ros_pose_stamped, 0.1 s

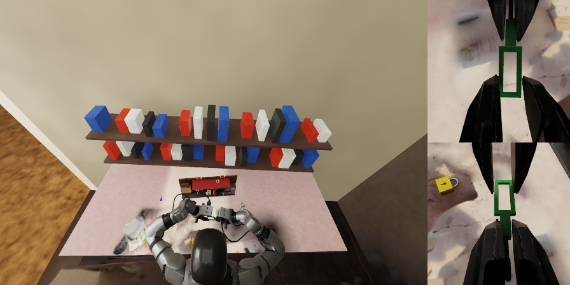R 246 -22 101, 12 76 -63, 99 -12 4, 8. L 252 28 98, -2 -64 -77, -99 10 -6, 19. Camera -69 12 1021, 70 1 -72, 4 -100 3
right_pose: {position: {x: 0.2459, y: -0.0220, z: 0.1013}, orientation: {x: -0.670, y: -0.606, z: -0.334, w: 0.269}}
right_gripper: {position: 0.0084}
left_pose: {position: {x: 0.2517, y: 0.0277, z: 0.0978}, orientation: {x: 0.621, y: -0.706, z: 0.249, w: 0.232}}
left_gripper: {position: 0.0192}

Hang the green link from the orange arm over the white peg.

right_gripper: {position: 0.0000}
left_pose: {position: {x: 0.2516, y: 0.0277, z: 0.0977}, orientation: {x: 0.621, y: -0.706, z: 0.249, w: 0.231}}
left_gripper: {position: 0.0074}
